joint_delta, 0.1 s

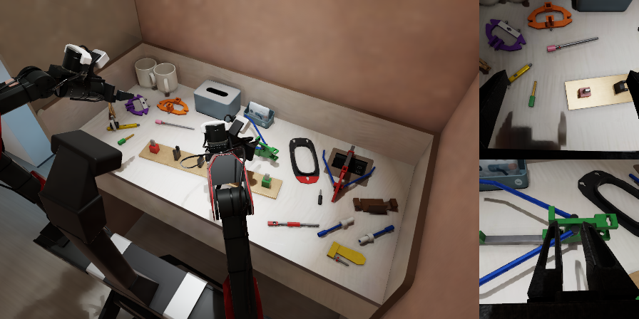R joints 41 128 -80 -15 -45 21, 470 -76 111, 92 -15 -35, -14 -99 4, 17. L joints -11 82 -77 35 6 -8, 309 298 264, 81 4 -59, 5 -100 0, 101. Camera -192 -428 854, 57 35 -74, 52 -85 0

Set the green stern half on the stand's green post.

R503533470492491499501
